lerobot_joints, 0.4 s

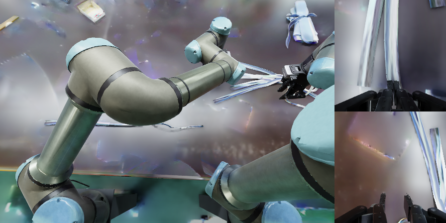R joints 52 -83 115 -121 -90 51, 461 -491 129, 0 1 -100, 100 3 0, 32. L joints 43 -39 63 -115 -90 -139, 632 -188 17, 0 0 -100, -100 -4 0, 4. Camera 81 7 765, 42 0 -91, 1 -100 0
{"right_j1.pos": 52.3, "right_j2.pos": -83.2, "right_j3.pos": 114.5, "right_j4.pos": -121.1, "right_j5.pos": -90.5, "right_j6.pos": 51.2, "right_grip.pos": 37, "left_j1.pos": 42.8, "left_j2.pos": -38.7, "left_j3.pos": 63.1, "left_j4.pos": -114.9, "left_j5.pos": -90.0, "left_j6.pos": -138.7, "left_grip.pos": 5}

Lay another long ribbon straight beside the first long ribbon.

{"right_j1.pos": 56.5, "right_j2.pos": -83.6, "right_j3.pos": 115.3, "right_j4.pos": -121.5, "right_j5.pos": -90.4, "right_j6.pos": 55.0, "right_grip.pos": 37, "left_j1.pos": 44.1, "left_j2.pos": -54.7, "left_j3.pos": 81.4, "left_j4.pos": -117.1, "left_j5.pos": -90.0, "left_j6.pos": -141.3, "left_grip.pos": 0}
